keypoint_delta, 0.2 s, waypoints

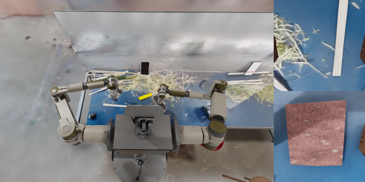R 186 1236 465, 0 100 0, 52 0 -85, 84. L -178 1123 557, 1 100 1, -9 1 -100, 83. Camera 1248, 0 88 47, 100 0 0

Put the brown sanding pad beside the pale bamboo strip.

R500500499520499466479499535 L501500502498499492498501501
